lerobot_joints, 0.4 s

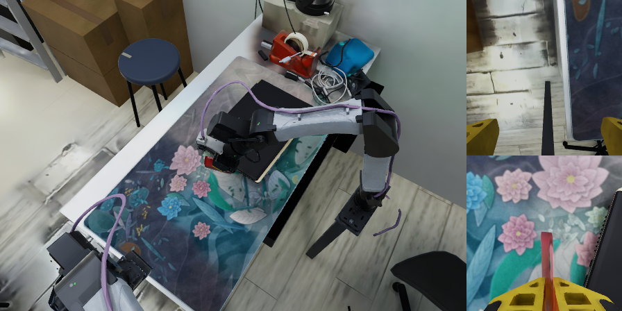R joints 31 108 84 -37 1 8, 398 -71 118, 43 23 -87, 41 -91 -5, 4. L joints 1 93 89 -78 0 -2, 315 318 189, 14 1 -99, 5 -100 0, 76. Camera 82 221 899, 33 -38 -87, -75 -66 0
{"right_j1.pos": 31.4, "right_j2.pos": 107.7, "right_j3.pos": 84.2, "right_j4.pos": -37.4, "right_j5.pos": 1.3, "right_j6.pos": 7.8, "right_grip.pos": 5, "left_j1.pos": 1.2, "left_j2.pos": 92.9, "left_j3.pos": 89.0, "left_j4.pos": -77.9, "left_j5.pos": -0.5, "left_j6.pos": -1.5, "left_grip.pos": 81}

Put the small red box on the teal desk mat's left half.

{"right_j1.pos": 37.7, "right_j2.pos": 115.9, "right_j3.pos": 92.5, "right_j4.pos": -35.7, "right_j5.pos": 5.2, "right_j6.pos": 13.2, "right_grip.pos": 0, "left_j1.pos": 1.2, "left_j2.pos": 92.9, "left_j3.pos": 89.0, "left_j4.pos": -77.9, "left_j5.pos": -0.5, "left_j6.pos": -1.5, "left_grip.pos": 80}
